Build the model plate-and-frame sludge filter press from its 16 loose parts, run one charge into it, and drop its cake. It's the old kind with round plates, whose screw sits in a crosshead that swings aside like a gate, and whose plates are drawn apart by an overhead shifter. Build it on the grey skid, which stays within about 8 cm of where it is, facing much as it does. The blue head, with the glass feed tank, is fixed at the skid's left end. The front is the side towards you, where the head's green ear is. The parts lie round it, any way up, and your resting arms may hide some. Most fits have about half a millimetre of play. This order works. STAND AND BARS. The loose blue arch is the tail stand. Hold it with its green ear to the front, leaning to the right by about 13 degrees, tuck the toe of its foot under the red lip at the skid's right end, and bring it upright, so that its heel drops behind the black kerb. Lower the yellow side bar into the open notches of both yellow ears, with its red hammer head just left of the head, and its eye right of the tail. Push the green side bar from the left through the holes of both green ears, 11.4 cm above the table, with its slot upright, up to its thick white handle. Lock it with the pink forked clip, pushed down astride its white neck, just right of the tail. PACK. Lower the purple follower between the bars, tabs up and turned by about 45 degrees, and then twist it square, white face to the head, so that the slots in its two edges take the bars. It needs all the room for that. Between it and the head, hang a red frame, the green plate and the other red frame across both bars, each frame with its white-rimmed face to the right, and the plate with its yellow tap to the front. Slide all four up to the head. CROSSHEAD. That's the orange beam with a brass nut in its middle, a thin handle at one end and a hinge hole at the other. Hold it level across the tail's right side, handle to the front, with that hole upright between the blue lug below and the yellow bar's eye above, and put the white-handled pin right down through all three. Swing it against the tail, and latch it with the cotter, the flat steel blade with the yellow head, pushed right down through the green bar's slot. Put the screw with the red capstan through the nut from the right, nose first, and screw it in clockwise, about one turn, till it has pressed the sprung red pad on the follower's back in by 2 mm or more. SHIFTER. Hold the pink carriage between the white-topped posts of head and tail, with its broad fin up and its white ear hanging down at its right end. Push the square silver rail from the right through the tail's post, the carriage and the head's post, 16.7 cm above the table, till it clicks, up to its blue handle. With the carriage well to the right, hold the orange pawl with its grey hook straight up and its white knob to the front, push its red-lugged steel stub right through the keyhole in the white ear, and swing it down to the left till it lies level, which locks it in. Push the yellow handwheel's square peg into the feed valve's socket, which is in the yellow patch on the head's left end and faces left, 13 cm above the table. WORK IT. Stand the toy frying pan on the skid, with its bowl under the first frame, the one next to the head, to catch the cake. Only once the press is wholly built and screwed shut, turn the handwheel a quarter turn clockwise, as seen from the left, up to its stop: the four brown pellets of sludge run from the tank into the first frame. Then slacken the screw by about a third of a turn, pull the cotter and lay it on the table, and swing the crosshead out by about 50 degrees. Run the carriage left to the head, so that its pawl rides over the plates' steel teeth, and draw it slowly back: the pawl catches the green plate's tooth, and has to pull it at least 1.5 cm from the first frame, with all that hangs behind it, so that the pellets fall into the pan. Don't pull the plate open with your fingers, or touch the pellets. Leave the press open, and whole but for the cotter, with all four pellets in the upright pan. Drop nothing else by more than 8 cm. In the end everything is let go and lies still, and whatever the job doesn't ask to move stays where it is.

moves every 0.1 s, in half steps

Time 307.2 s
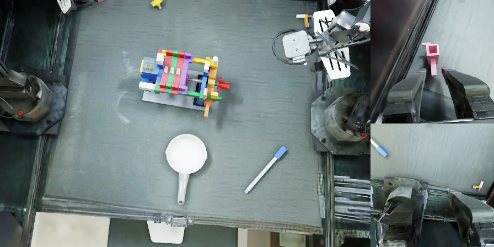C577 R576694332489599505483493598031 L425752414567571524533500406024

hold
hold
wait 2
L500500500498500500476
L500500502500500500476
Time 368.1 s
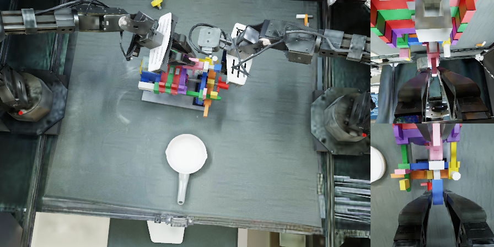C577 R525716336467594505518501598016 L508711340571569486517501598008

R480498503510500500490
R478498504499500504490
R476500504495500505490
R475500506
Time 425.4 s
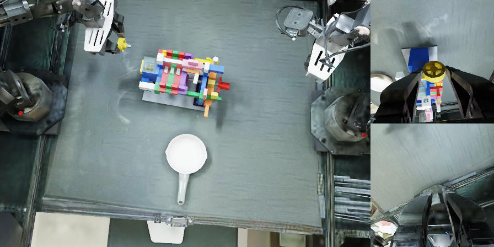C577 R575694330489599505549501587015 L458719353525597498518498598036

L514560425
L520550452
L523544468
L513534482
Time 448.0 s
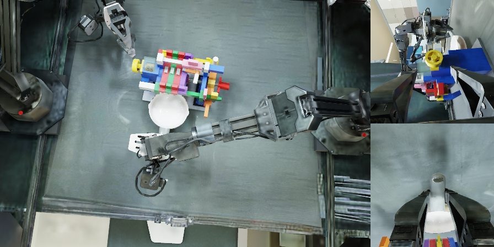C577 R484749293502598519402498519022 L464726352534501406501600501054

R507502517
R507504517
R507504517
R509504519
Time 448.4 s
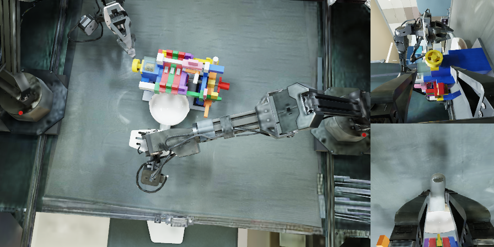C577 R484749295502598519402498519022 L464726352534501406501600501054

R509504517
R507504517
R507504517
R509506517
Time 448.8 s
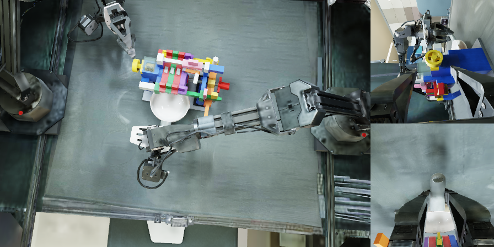C577 R485749298502598519402498519022 L464726352534501406501600501054

R509506517
R507504519
R507506517
R507506517
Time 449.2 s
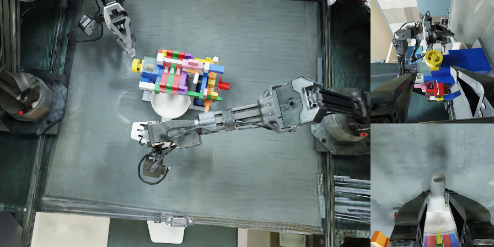C577 R485749300502598519402498519022 L464726352534501406501600501054

R509506519
R509506517
R507504517
R507506517
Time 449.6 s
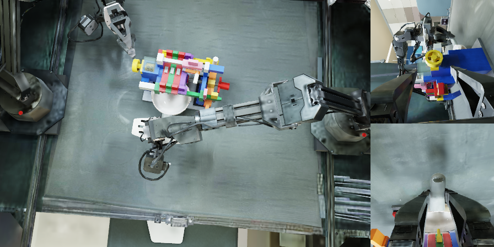C577 R486749303502598519402498519022 L464726352534501406501600501054

R509506517
R509506517
R509504519
R509506517
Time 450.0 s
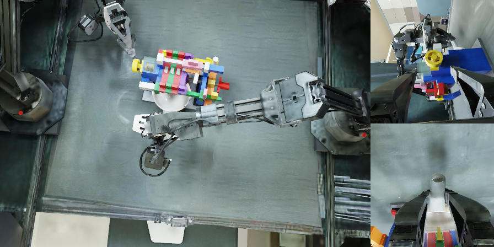C577 R486749305502598519402498519022 L464726352534501406501600501054

R507504517
R507506519
R509506517
R509506519
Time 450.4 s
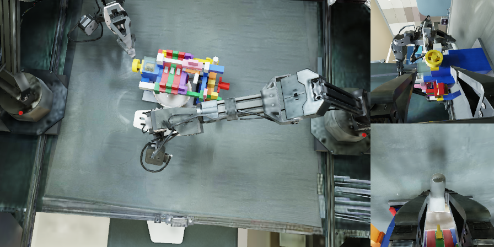C577 R487749308502598519402498519022 L464726352534501406501600501054

R509506517
R509506517
R509508517
R509508517
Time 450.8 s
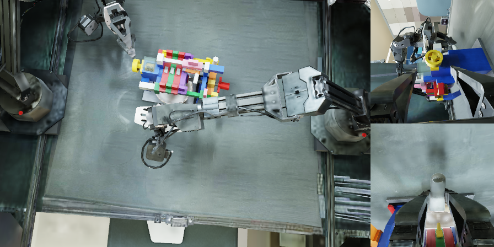C577 R487749311502598519402498519022 L464726352534501406501600501054

R507506517
R507508515
R509512515504500497490
R508514509506500497490
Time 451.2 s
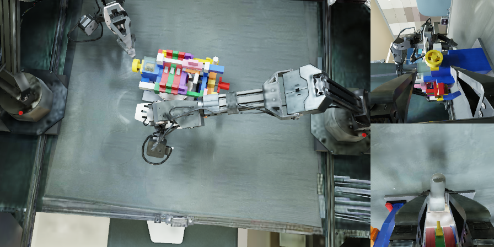C577 R487749313502598520402498519022 L464726352534501406501600501054

R509516507507500495490
R508518501507500495490
R508522499507500495490
R506522497
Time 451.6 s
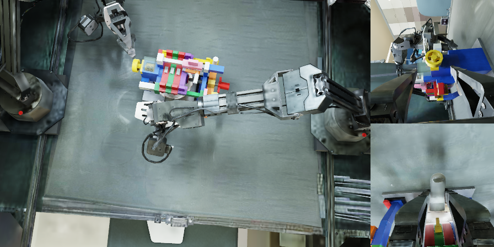C577 R487749315501597523402497519022 L464726352534501406501600501054

R507524493
R509524490
R506524489
R506522489
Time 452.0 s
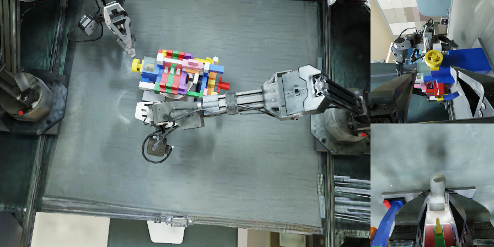C577 R487750315502597524402497519022 L464726352534501406501600501054

R505518491
R505512495
R502506498
hold
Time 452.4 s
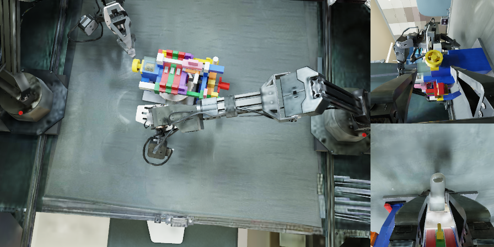C577 R488752314503597524402499519022 L464726352534501406501600501054

hold
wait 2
R500500502500500500520
R500500502500500500520
R502502500500500500516
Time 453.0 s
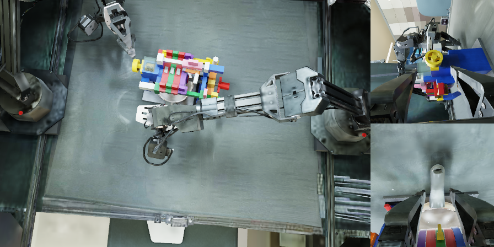C577 R488752314503597525402499519039 L464726352534501406501600501054

hold
hold
hold
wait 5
R499476494 L501500496500500500495
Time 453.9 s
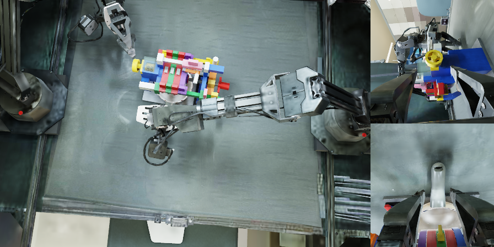C577 R489752314504597525402499519040 L464726352534501406501600501053

R498454486 L502502489502500500495
R489416486 L505502483
R477382484 L508500474
R483352495497502507500 L509498468
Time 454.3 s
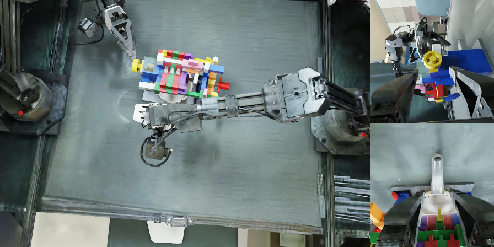C577 R488743313506597525402501520040 L464726350534502406501600502050

R492338503493506505500 L511498466
R522342533478528504500 L511498466
R549358563466548504500 L509498468
R571380588456566503500 L508500472
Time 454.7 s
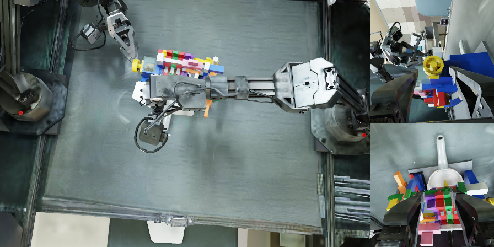C577 R492720314509599514406504532040 L466726345534502406501600502050

R580396592452572504500 L506498477
R586414577447572501500 L505498483
R585424563447570501500 L504498485
R585426549445570501500 L502498488
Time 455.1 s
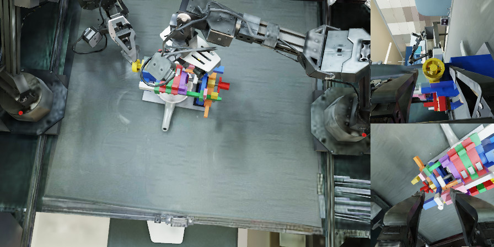C577 R508703330506597476433522571040 L467726343534502406501600502050

R582426541446570503500 L501498492
R579428534446570503500 L499498494
R576430530444570505500 L499498496
R569432527442570507500 L499498494
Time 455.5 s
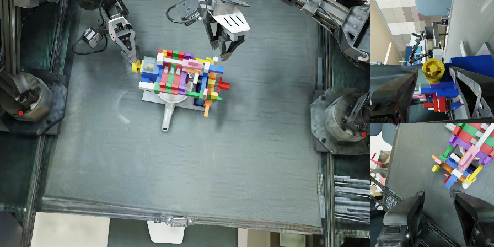C577 R521693336491586450464544582040 L467726343534502406501600502050

R565434526441568510500 L499498494
R555444527441566512500 L499498496
R550454530439566514500
R539492540440566516500
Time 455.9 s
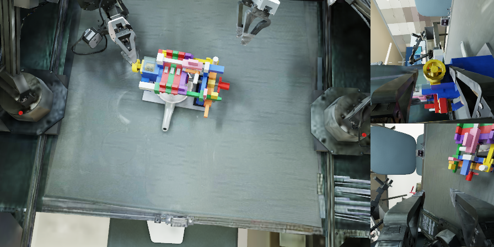C577 R533683341458561433497573568040 L467726342534502406501600502050

R532526549440566520500
R517582544456548515500
R507622531474530512500
R501648508487514506500
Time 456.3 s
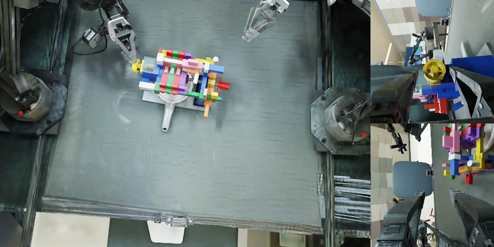C577 R537698347436542435506587550040 L467726342534502406501600502050

R503656495492506501500
R508642485498502498500
R510628476
R505606469497500496500
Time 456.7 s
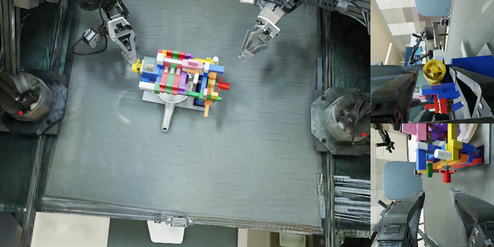C577 R539721344436542436507587550040 L467726342534502406501600502050

R498588462
R488560462
R482542464
R486526478
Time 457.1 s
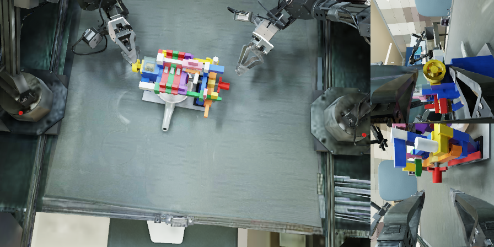C577 R537730339437543436508587549040 L467726342534502406501600502050

R492516489
R498510498
R498508498
R500508498
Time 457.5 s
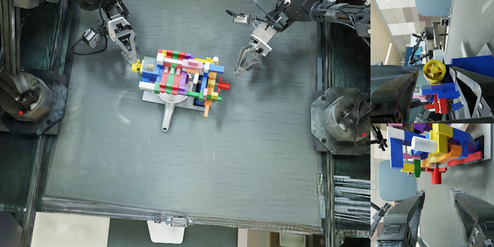C577 R536731338436542435508587549040 L467726342534502406501600502050

R500504498
hold
hold
hold
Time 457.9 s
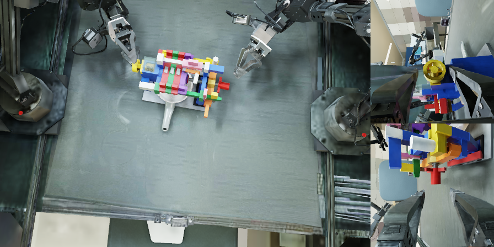C577 R536732338436542435508587548040 L467726342534502406501600502050

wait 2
R499496496515500495493
R499492492531500491493
R494486487545500491500
R491488485553500489500
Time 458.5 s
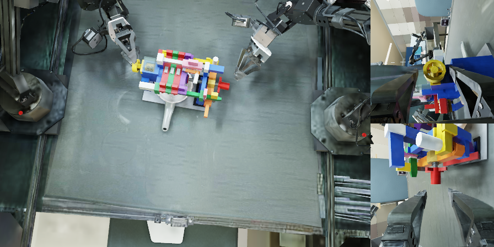C577 R536731336439556444512576563034 L467726342534502406501600502050

R491494483561500488500
R491496485565500487500
R489500486565500489500
R488504488565500489500
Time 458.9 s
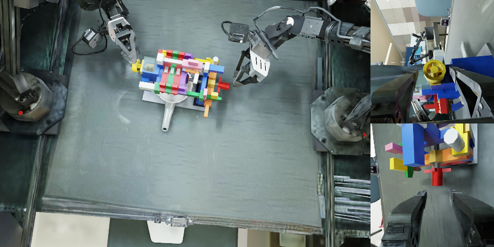C577 R535731333444577469516547587034 L467726342534502406501600502050

R487510492555500491500
R485512496546500494500
R484514503528502497500
R485518505516502499500
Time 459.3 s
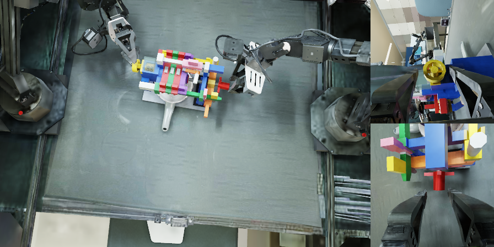C577 R532733331447584487516525595034 L467726342534502406501600502050

R485518505508502501500
R485520505
R487516504
R488514504
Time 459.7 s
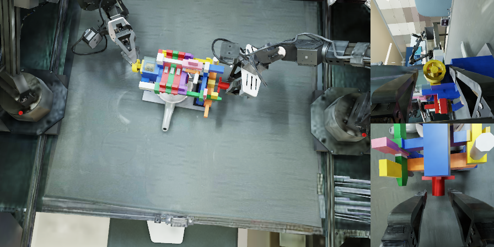C577 R531736331448584489517523596034 L467726342534502406501600502050

R490506504
R492502503
R493498505
R495498505
R495498505
R495498505
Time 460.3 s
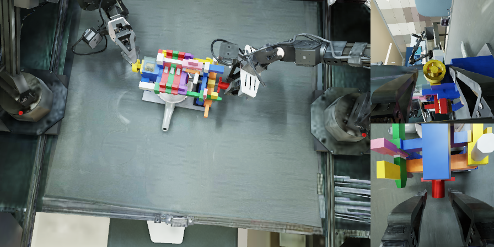C577 R530737331447584489517523596034 L467726342534502406501600502050

R495498505
R496498503
R496498501
hold
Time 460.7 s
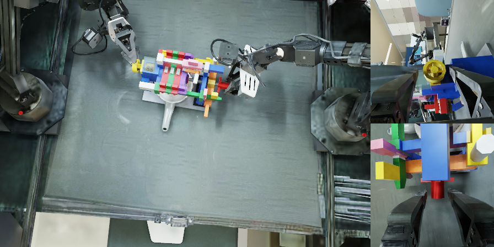C577 R530737331447584490517522596034 L467726342534502406501600502050

hold
hold
R496498503
R496498503
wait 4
R500500500500500500466
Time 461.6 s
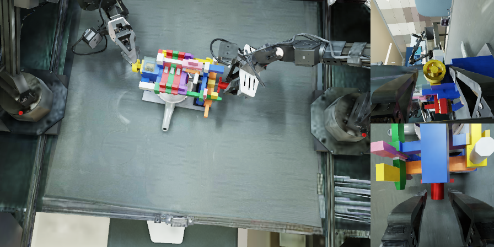C577 R530737331447584490517522596027 L467726342534502406501600502050

R500500500500500500466
R500498498500500500480
R500500500500500500481
R500500500500500500481
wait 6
R500498500492500501490
R500498500486500502490
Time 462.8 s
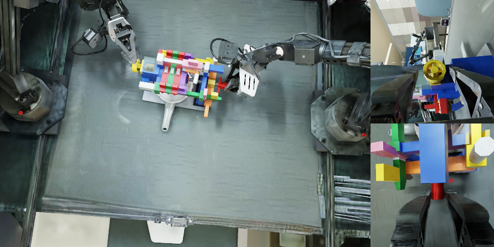C577 R530737331447584488517525595020 L467726342534502406501600502050

R498498498472502505490
R498498498464502506490
R498496498459502509490
R498494498457502509490
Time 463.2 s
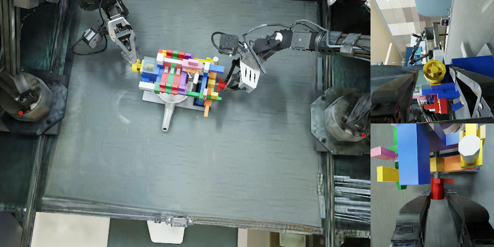C577 R529737331444578472516544589020 L467726342534502406501600502050

R498494498457504509490
R498496498455502509490
R498496498455502509490
R500496498457502509490
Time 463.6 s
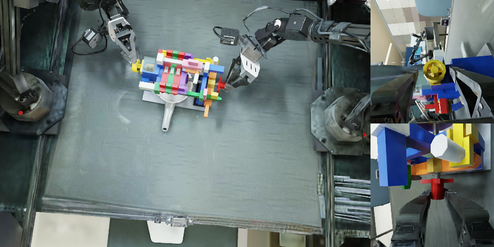C577 R529737331441565453514566574020 L467726342534502406501600502050

R500496498457502509490
R500496498457502509490
R500496500465502508490
R500496500473500507490
